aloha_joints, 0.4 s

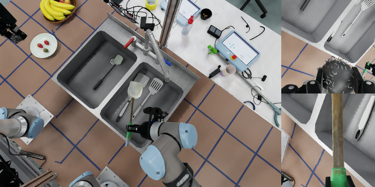R joints 77 -86 92 -64 -65 -53, 424 -215 292, -38 52 -77, 41 -65 -64, 22. L joints -68 -87 -62 -133 61 -14, 437 264 551, 2 -53 -85, 63 -65 42, 40. Camera 492 -229 976, 13 12 -98, 64 -77 -1
[-1.186, -1.524, -1.087, -2.319, 1.058, -0.247, 0.45, 1.345, -1.495, 1.600, -1.110, -1.137, -0.926, 0.25]

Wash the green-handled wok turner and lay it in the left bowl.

[-1.186, -1.524, -1.087, -2.319, 1.058, -0.247, 0.00, 1.419, -1.584, 1.662, -1.290, -1.223, -0.774, 0.00]
